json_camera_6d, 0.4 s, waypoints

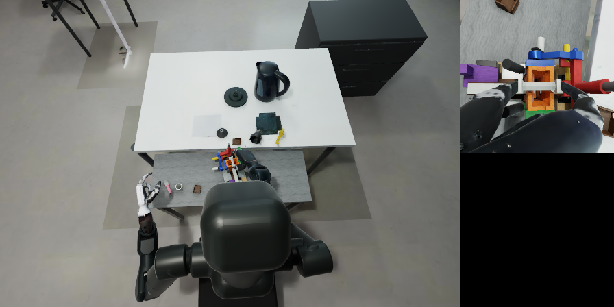R 14 42 1082, -50 33 81, -25 -94 23, 47, tips -1 93 169, -4 160 182, -10 98 117, -31 99 119, -48 100 120. L -345 117 973, 69 -67 27, -67 -73 -12, 46, tips -7 107 159, -6 175 167, 8 110 110, 33 113 109, 41 114 111. Camera 1092, -2 -40 -92
{"right": {"position": [0.014, 0.042, 1.082], "rotation": [-0.832, 0.090, -0.548, -0.251, -0.941, 0.226], "gripper": 0.047, "thumb": [-0.001, 0.093, 0.169], "index": [-0.004, 0.160, 0.182], "middle": [-0.010, 0.098, 0.117], "ring": [-0.031, 0.099, 0.119], "little": [-0.048, 0.100, 0.120]}, "left": {"position": [-0.345, 0.117, 0.973], "rotation": [-0.277, 0.100, 0.956, -0.671, -0.732, -0.119], "gripper": 0.046, "thumb": [-0.007, 0.107, 0.159], "index": [-0.006, 0.175, 0.167], "middle": [0.008, 0.110, 0.110], "ring": [0.033, 0.113, 0.109], "little": [0.041, 0.114, 0.111]}}

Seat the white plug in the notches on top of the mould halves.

{"right": {"position": [0.013, 0.043, 1.091], "rotation": [-0.835, 0.055, -0.547, -0.235, -0.935, 0.266], "gripper": 0.000, "thumb": [-0.001, 0.092, 0.169], "index": [-0.004, 0.160, 0.182], "middle": [-0.010, 0.098, 0.117], "ring": [-0.031, 0.099, 0.119], "little": [-0.048, 0.100, 0.120]}, "left": {"position": [-0.343, 0.116, 0.973], "rotation": [-0.272, 0.100, 0.957, -0.675, -0.728, -0.115], "gripper": 0.052, "thumb": [-0.007, 0.107, 0.159], "index": [-0.006, 0.174, 0.167], "middle": [0.008, 0.110, 0.110], "ring": [0.033, 0.113, 0.109], "little": [0.041, 0.114, 0.111]}}
